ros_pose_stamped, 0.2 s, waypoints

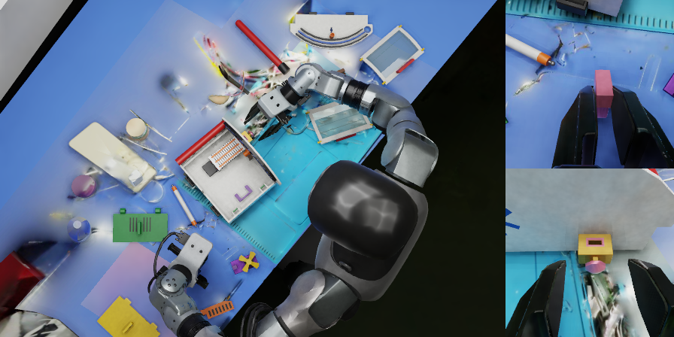R 290 -102 45, 27 83 -49, 95 -31 1, 44. L 238 187 40, -1 -60 -80, -100 1 0, 11. Camera 130 154 1206, 10 -15 -98, -84 -55 0
right_pose: {position: {x: 0.2905, y: -0.1017, z: 0.0452}, orientation: {x: -0.697, y: -0.509, z: -0.411, w: 0.296}}
right_gripper: {position: 0.0443}
left_pose: {position: {x: 0.2381, y: 0.1875, z: 0.0401}, orientation: {x: 0.666, y: -0.675, z: 0.222, w: 0.225}}
left_gripper: {position: 0.0114}

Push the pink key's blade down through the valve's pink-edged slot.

right_pose: {position: {x: 0.2905, y: -0.1016, z: 0.0452}, orientation: {x: -0.697, y: -0.509, z: -0.410, w: 0.295}}
right_gripper: {position: 0.0446}
left_pose: {position: {x: 0.2390, y: 0.1897, z: 0.0421}, orientation: {x: 0.669, y: -0.672, z: 0.223, w: 0.225}}
left_gripper: {position: 0.0000}
